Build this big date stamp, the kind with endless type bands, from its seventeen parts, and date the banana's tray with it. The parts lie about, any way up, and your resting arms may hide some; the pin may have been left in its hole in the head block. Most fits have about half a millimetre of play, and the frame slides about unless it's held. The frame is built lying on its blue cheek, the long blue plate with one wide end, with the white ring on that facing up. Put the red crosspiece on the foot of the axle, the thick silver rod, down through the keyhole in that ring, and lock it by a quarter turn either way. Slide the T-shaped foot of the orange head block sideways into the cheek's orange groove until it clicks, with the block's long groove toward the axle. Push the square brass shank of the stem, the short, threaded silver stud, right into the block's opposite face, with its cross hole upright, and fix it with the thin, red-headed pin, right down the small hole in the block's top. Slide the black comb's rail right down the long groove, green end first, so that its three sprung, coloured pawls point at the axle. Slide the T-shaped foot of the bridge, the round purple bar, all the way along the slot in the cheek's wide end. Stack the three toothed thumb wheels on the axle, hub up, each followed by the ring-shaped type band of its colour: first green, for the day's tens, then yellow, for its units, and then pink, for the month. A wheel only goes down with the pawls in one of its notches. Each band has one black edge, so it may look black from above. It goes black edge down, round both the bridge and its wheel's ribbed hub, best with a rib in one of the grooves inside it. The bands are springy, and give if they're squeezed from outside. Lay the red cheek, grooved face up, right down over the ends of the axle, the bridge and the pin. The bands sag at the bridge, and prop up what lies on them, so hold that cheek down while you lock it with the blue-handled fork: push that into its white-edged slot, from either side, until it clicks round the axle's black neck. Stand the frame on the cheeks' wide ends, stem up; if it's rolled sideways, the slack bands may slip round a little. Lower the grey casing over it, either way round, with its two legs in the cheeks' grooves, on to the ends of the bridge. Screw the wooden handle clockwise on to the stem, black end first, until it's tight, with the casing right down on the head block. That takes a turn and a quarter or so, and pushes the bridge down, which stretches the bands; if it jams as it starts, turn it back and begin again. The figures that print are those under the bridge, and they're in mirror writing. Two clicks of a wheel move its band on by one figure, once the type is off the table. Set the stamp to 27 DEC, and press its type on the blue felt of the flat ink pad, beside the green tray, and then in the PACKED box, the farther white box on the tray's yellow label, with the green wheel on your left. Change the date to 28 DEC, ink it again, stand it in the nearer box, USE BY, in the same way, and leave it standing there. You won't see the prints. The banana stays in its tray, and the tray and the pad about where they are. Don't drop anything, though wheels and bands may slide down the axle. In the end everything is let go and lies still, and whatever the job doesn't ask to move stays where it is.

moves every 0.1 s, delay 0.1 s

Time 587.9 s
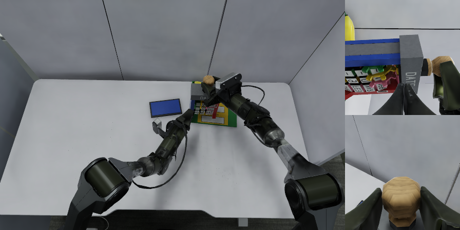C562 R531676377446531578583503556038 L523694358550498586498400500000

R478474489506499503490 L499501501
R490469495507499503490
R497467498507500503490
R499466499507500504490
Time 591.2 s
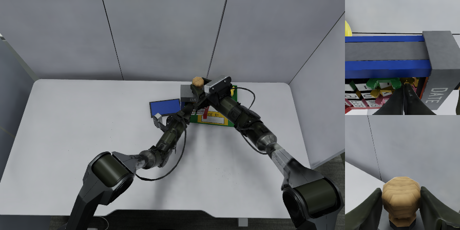C562 R524671373444527578581501558038 L523697365551495586495400497000

R500497500 L500519499497500502500
R500498500 L500519499497500502500
R499497500 L500519498496500502500
R499497500 L500518498496500502500
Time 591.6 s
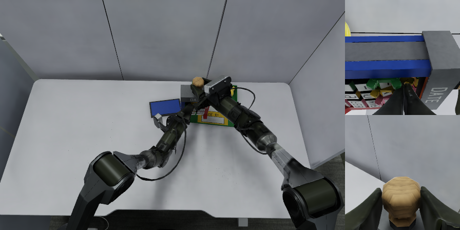C562 R524671373444528578581501558038 L523697365551493586494400496000

R499497500 L500518498496500503500
R500498500 L500518498496500503500
R500498500 L500517499496500503500
R500497500 L500515499497500502500
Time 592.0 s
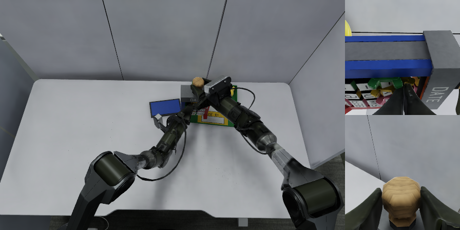C562 R524671373444528578582501558038 L523698365551494586494400496000

R499496500 L499512499497500502500
R499496500 L498508500
R498496500 L498504500
R498498499 L499492501
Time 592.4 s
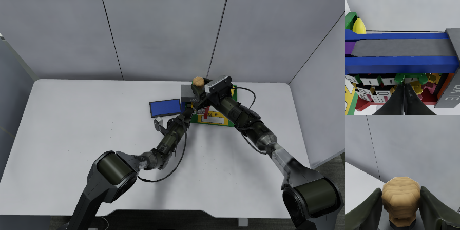C562 R524671373444528578582501558038 L523704364552499586498400501000

R499498499 L499491501
L499492501
L499492501
L500492501
L500493500
L500495500
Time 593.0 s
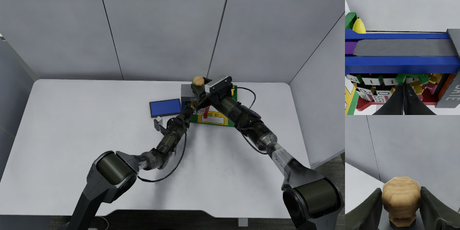C562 R524670373444527578582501558038 L523703364552499586497400500000

L500496500
R499503500 L500497500
R499503500 L500498500
R499503500 L500498500
R499503500 L500498500
R499502500
R500502500
R499502500 L501498493
R500502500 L501497485500499500500
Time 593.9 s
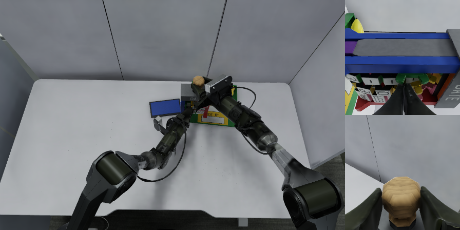C562 R524670373444526578582502558038 L523702364551498586497400500000

R500502500 L502490486
R502502501 L502483491
R503503502 L502476497
R504504502 L501474500
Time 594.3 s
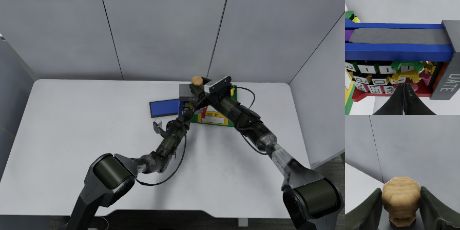C562 R523669373443526578581503559038 L523698361551498586497400500000

R504503502 L501484505
R504503502 L501492509
R503503502 L501497513
R502503501 L501497516
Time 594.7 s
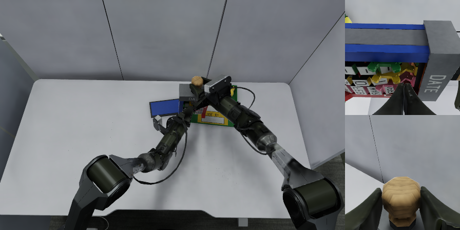C562 R523669373443526578581503559038 L523695362551499586497400500000

R501503501 L502499512
R501502501 L504501506
L504505502
L505507500
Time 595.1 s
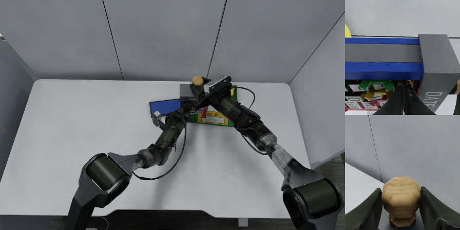C562 R523670373443526578581502558038 L522694366549498587496400500000

L505509499
L505509499
L505510499
L505512499
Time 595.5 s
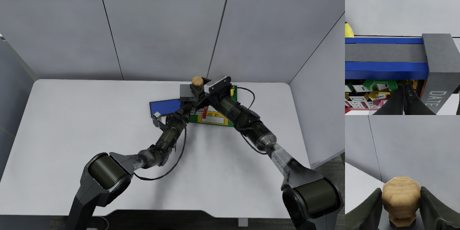C562 R523670373444527578581502558038 L522696366549498587496400500000

R500498499 L505514499
R500497499 L505515499
R500497499 L504515499
R499497499 L504517499498502502500
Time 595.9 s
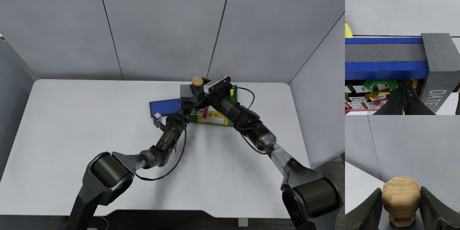C562 R523671373444527578581501558038 L522696366549495587495400497000

R499497499 L504520499497502502500
R499497499 L503520499497501502500
R499497499 L502517499497501502500
R499497499 L502517500497501502500
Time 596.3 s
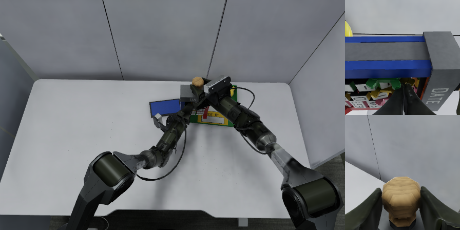C562 R524671373444528578581501558038 L523697365550494586495400497000

R499497499 L502517500497501502500
R499497499 L502517500497501503500
R499497499 L502517500497501503500
R499497499 L501516499496500503500
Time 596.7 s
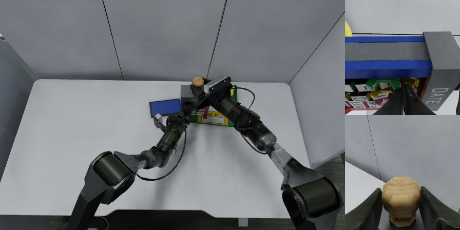C562 R524671373444528578582501558038 L523697365550494586494400496000

R499497500 L501514499496500502500
R499496500 L500512500497500502500
R498496500 L500510499497500502500
R498496499 L499507500
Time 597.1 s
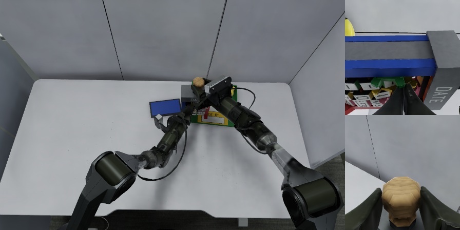C562 R524672373445528578582501558038 L524699365551495586495400497000

R498497499 L499505500
R498497499 L499504500
R498497499 L501506495
R498497499 L502507490498500500500
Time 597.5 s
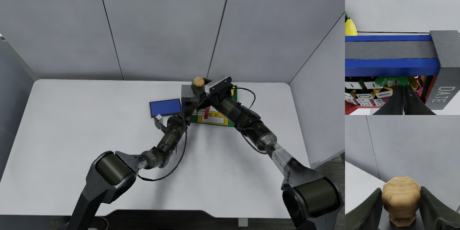C562 R525672373445528578582501558038 L524700365551496586496400498000

R498497499 L502508486498500499500
R498498500 L503503485
L504494488501501496500
R502508501 L504477488504500495500
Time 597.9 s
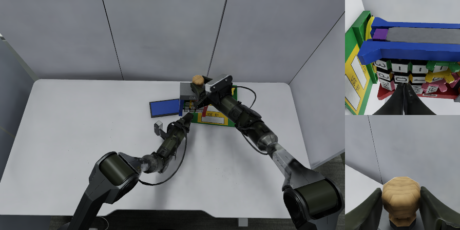C562 R523667373442524578581502559038 L523709361551505586500400506000

R505515502498502497490 L503464487506500494500
R506517503497502496490 L503462490507499494500
R506515503497502497490 L503462495508499494500
R504512503498502497490 L502464500509499494500
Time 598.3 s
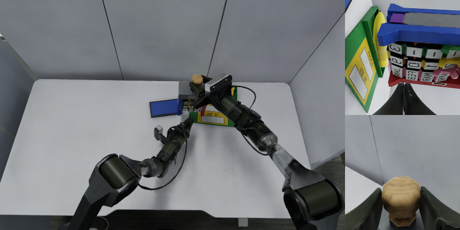C562 R523667373442524578581503559038 L524710357552508585501400509000

R502509501 L501466501509499494500
R501505500 L502466501509499494500
L502466501508499494500
L501471501507500495500
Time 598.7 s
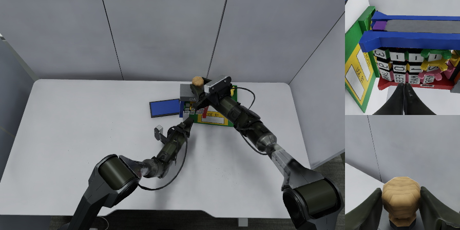C562 R523670373444527578582501558038 L524708357552506586500400507000

L501480501505500496500
L501491500503500498500
L500497500
hold
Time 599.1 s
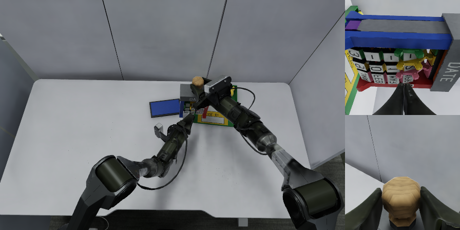C562 R524670373444527579582502558038 L524702357551499586496400501000

hold
hold
R493499503500498500490 L498501494498500501500
R487499505 L494502489496501502500
R475500511500495500490 L482503480492500505527
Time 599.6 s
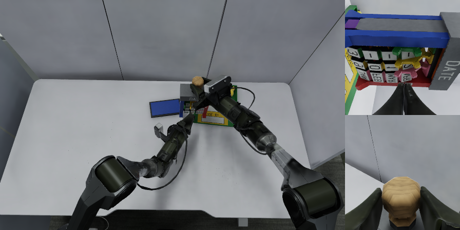C562 R523670374444527578582501558038 L524701356551499586496400501000

R465500513499493500490 L471506474488500507527
R453501517499491500490 L454508470485499510540
R446502519499491499490 L440509469483497512535
R450503518499492499490 L440510473484496511539
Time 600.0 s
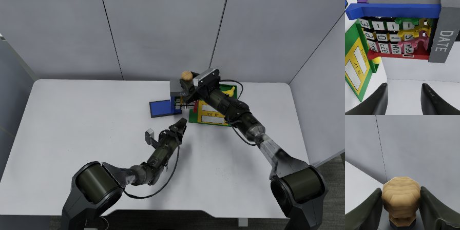C562 R512670380438526574577502564038 L514700348551512585503401512044

R459503516499494498490 L447511476486497510523
R473508512499497498490 L465511482490498507510
R483512511 L478510486493500505500
R493516508 L489508492496500504500
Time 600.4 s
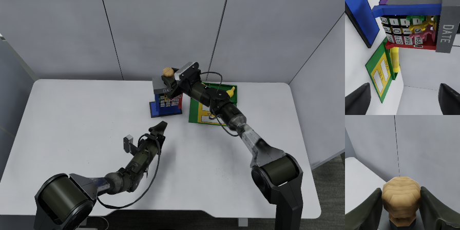C562 R498673384431527567570503571038 L497701341545527585510404525075

R499518507501502500490 L494506496498501503500
R502515506 L497506498
R504511505 L497506498
R504506504 L497506498
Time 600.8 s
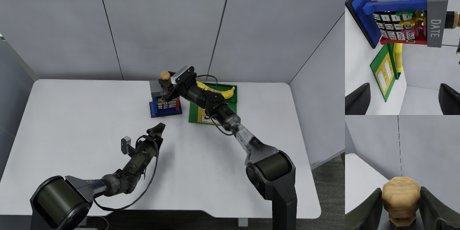C562 R496680385430527566569502572038 L496702340545529584512404526075

R504501503 L497505498
R504498502 L498504499
R504497502 L499503499
R503497502
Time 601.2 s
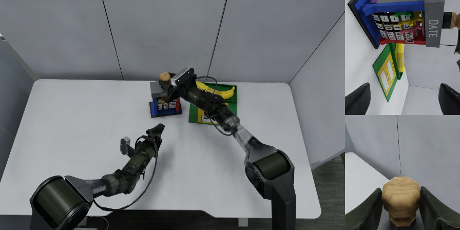C562 R496682385431527567570502572038 L495703340545530584513405527075

R503497502
R503497502
R503497502
R503497501
R502497501
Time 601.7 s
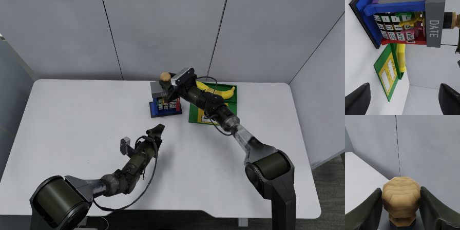C562 R496682386432528567570502571038 L495703339545530584513405527075

R501497500
R500498500
hold
hold
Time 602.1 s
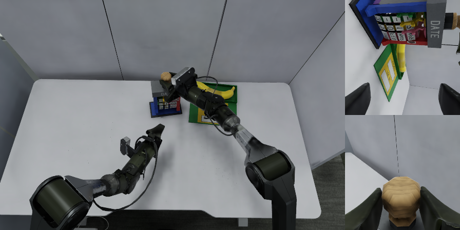C562 R497681386432528568571502571038 L495703339545530584513405527075

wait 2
R499501500
R497502499
R496504499
R495507499
R495510499
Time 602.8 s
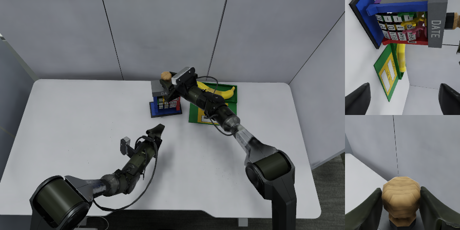C562 R497681386432527568571502570038 L495703339545530584513405527075

R495512498
R495515498
R496516498
R498526498496499497490
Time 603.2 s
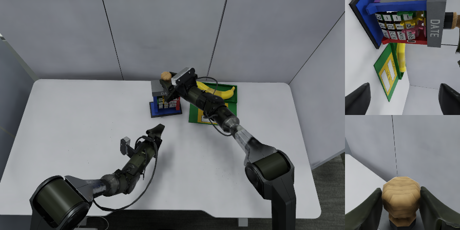C562 R497682386433526569572502569038 L495703339545530584513405527075

R499535498495499496490
R500539498494500495490
R501541498493500494490
R502546498492500493490
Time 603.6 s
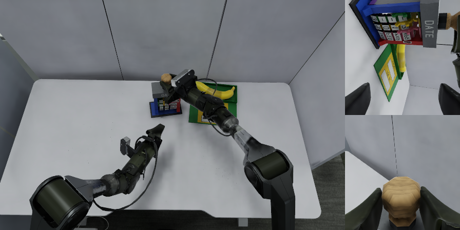C562 R497684386433528569572502569038 L495703339545530584513405527075

R503550498492500493490
R504553498492501492490
R504555498491501492490
R504558498491501492490
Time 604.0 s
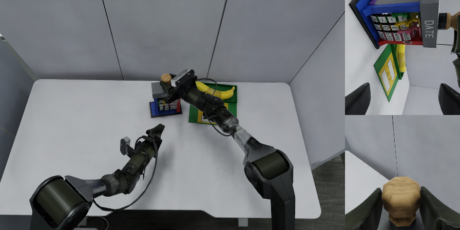C562 R497684386433528569572502570038 L495703339545530584513405527075

R505560498490501491490
R505563498490501491490
R505564498490501491490
R506565498490502491490
R505565498490502490490
R506565498489501490490
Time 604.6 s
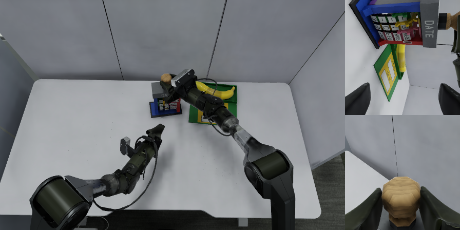C562 R497684386433528569572502569038 L495703339545530584513405527075

R505565498489501490490
R505565498490501491490
R506565498490502491490
R506565498490502491490
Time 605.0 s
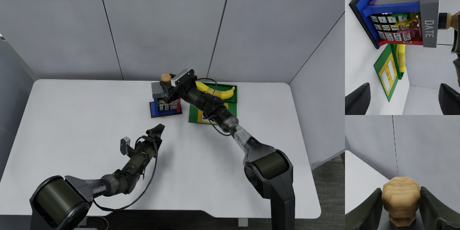C562 R497684386433528568572502570038 L495703339545530584513405527075

R505562497490502491490
R505559497491501492490
R504558497491501492490
R504558497491501492490
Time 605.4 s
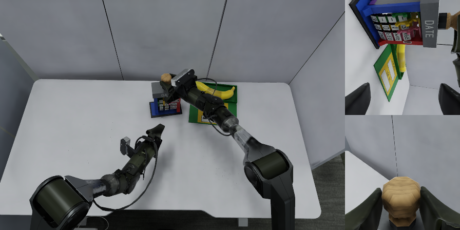C562 R497684386433528569572502569038 L495703339545530584513405527075

R504558497491501492490
R500497496501499501490
R496435495511497510490
R496419492513496511490
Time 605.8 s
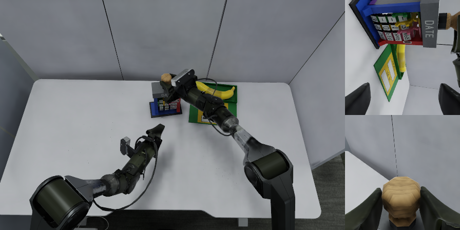C562 R497684386433528569572502569038 L495703339545530584513405527075

R494403488515495513490
R495417491512496511490
R497437494508497507490
R498454495505498504490
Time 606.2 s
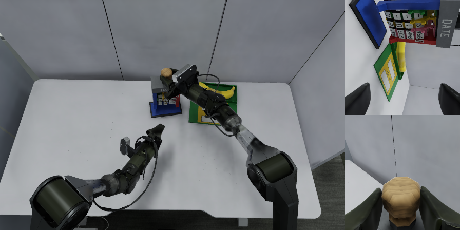C562 R497674386432522570572502569038 L495703339545530584513405527075

R500466497503499502490
R502465499503501501490
R503459500503501502490
R505453499504501502490
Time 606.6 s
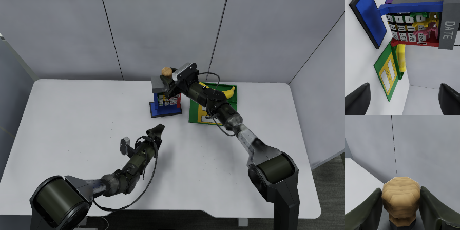C562 R498675386433528569573502569038 L495703339545530584513405527075

R507450498504501503490
R524456494505503504490
R538461489505505504490
R554467487506506504490
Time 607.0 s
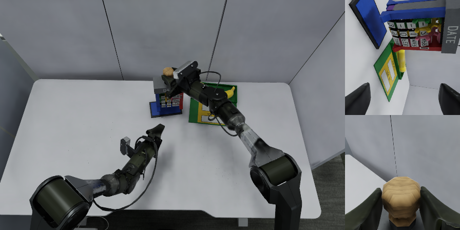C562 R502673383435531569573503568038 L495703339545530584513405527075

R561472489505508504490
R563474489505508504490
R561473488506508504490
R558472486506507505490
